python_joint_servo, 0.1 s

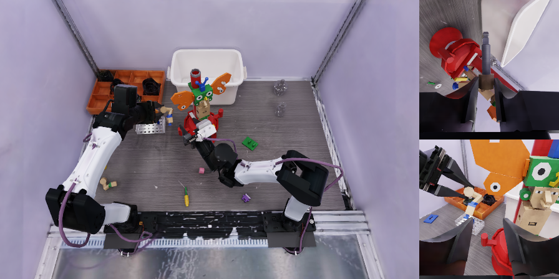R joints 61 97 46 66 28 -11, 297 77 260, 81 53 25, 53 -84 4, 50. L joints -12 75 71 -40 4 -99, 360 186 259, 70 -21 -69, 71 3 71, 24. Camera -171 7 968, 49 -1 -87, -1 -100 0
right.servo_j([1.070, 1.693, 0.808, 1.160, 0.491, -0.190])
right.gripper.move(0.050)
left.servo_j([-0.206, 1.303, 1.241, -0.702, 0.071, -1.733])
left.gripper.move(0.024)

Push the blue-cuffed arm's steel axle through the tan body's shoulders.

right.servo_j([1.165, 1.904, 0.960, 1.181, 0.772, 0.202])
left.servo_j([-0.196, 1.317, 1.227, -0.708, 0.069, -1.732])
left.gripper.move(0.007)
